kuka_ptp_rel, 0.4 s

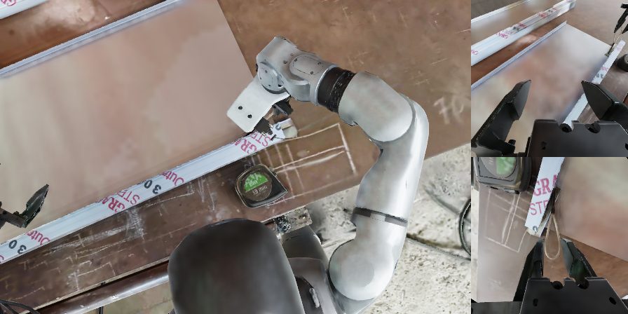R joints -101 -54 101 14 22 5 69, 295 -139 76, -12 5 -99, 89 44 -8, 25. L joints -12 70 26 4 -31 37 -70, 289 281 162, 58 -57 -58, -69 -72 1, 81. Camera 99 -7 956, 14 -5 -99, -32 -95 0

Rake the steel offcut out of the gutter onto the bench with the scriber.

R: PTP_REL {A1 0.26, A2 -0.46, A3 0.07, A4 0.83, A5 -0.23, A6 -1.29, A7 0.19}
R: GRIP(0.0)
L: GRIP(81.7)
